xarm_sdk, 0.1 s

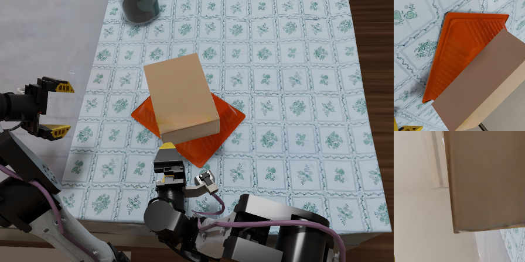R 266 143 129, 99 13 -6, -7 3 -100, 94. L 355 389 190, 41 -57 -71, 79 -16 59, 80. Camera -29 20 842, 46 8 -89, 6 -100 -6
right.set_servo_cartesian([266.4, 143.2, 129.3, -93.7, 2.5, -82.8])
right.set_gripper_position(850)
left.set_servo_cartesian([355.5, 388.5, 190.3, 140.5, 22.6, 60.9])
left.set_gripper_position(720)

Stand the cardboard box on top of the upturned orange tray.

finish()
